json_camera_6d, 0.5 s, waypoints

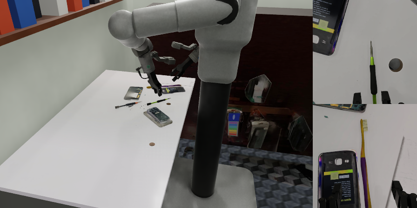R 91 -151 1399, -71 66 26, -13 -48 87, 68. L 8 -56 1253, 28 73 62, 52 42 -74, 28. Camera 616, 1 -87 -49
{"right": {"position": [0.091, -0.151, 1.399], "rotation": [-0.695, -0.580, -0.424, -0.129, -0.480, 0.868], "gripper": 0.068}, "left": {"position": [0.008, -0.056, 1.253], "rotation": [0.804, -0.533, 0.263, 0.521, 0.420, -0.743], "gripper": 0.028}}

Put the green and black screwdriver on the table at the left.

{"right": {"position": [0.092, -0.151, 1.400], "rotation": [-0.694, -0.582, -0.424, -0.128, -0.480, 0.868], "gripper": 0.068}, "left": {"position": [0.020, -0.023, 1.272], "rotation": [0.805, -0.533, 0.260, 0.518, 0.418, -0.746], "gripper": 0.026}}
